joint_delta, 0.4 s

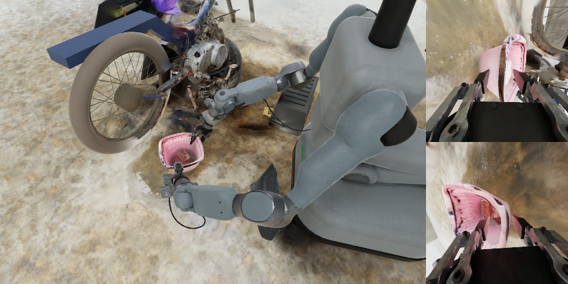R joints -43 72 -5 70 112 -14 44, 558 -77 89, 43 34 -83, -66 -52 -55, 51. L joints 22 -59 40 -43 -117 35 16, 600 99 118, 40 -72 -57, 20 -54 82, 52. Camera 304 670 1151, 12 -58 -80, -98 -21 0

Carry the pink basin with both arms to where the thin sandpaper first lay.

R481479510557513503533501 L511551494439484502477501
